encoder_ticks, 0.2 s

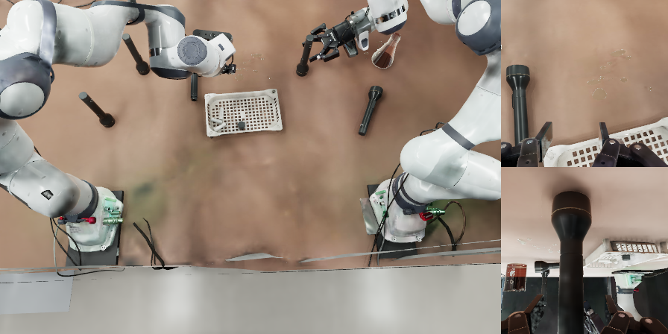R joints -23 43 32 -106 51 114 43, 538 -242 126, -27 89 -36, -96 -28 2, 68. L joints -35 14 -13 -127 54 157 -83, 444 81 162, 46 -11 -88, -18 -98 2, 55. Camera -232 -19 1112, 31 0 -95, -3 -100 -1
1785,2539,2411,838,2626,3348,2541,68,1654,2206,1901,602,2659,3830,1109,55

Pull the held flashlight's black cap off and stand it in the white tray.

1780,2549,2416,837,2640,3350,2519,28,1632,2181,1877,616,2646,3786,1119,54
